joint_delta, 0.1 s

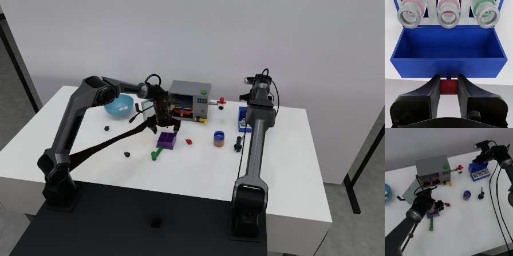R joints -9 155 -140 7 53 -14, 626 -320 100, 47 5 -88, -11 99 0, 20. L joints -37 131 -93 10 49 -41, 395 52 70, 17 -1 -98, 1 100 -1, 85. Camera -498 -229 888, 75 13 -65, 18 -98 0

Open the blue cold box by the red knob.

R500503496500507499496 L500500500500500500501
